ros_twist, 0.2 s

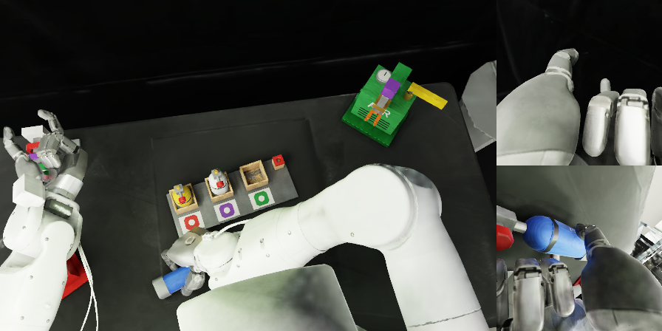R 287 149 21, -33 20 -92, -92 -27 28, 39, tips -55 -71 200, -52 -120 200, -27 -76 100, -7 -79 93, 14 -82 85. L 588 363 263, 82 39 41, 54 -77 -34, 54, tips -52 64 198, -50 128 198, -26 77 98, -6 78 94, 16 80 88. Camera 170 25 1028, 32 -6 -94, -18 -98 0

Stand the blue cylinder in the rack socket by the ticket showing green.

right_twist: {linear: {x: -0.001, y: 0.000, z: 0.044}, angular: {x: 0.00, y: 0.02, z: 0.00}}
right_gripper: {position: 0.000}
right_thumb: {thumb_x: 0.000, thumb_y: 0.000, thumb_z: 0.000}
right_index: {index_x: 0.000, index_y: 0.000, index_z: 0.000}
right_middle: {middle_x: 0.000, middle_y: 0.000, middle_z: 0.000}
right_ring: {ring_x: 0.000, ring_y: 0.000, ring_z: 0.000}
right_little: {little_x: 0.000, little_y: 0.000, little_z: 0.000}
left_twist: {linear: {x: 0.000, y: 0.000, z: 0.000}, angular: {x: 0.00, y: 0.00, z: 0.00}}
left_gripper: {position: 0.057}
left_thumb: {thumb_x: 0.000, thumb_y: 0.000, thumb_z: 0.000}
left_index: {index_x: 0.000, index_y: 0.000, index_z: 0.000}
left_middle: {middle_x: 0.000, middle_y: 0.000, middle_z: 0.000}
left_ring: {ring_x: 0.000, ring_y: 0.000, ring_z: 0.000}
left_little: {little_x: 0.000, little_y: 0.000, little_z: 0.000}
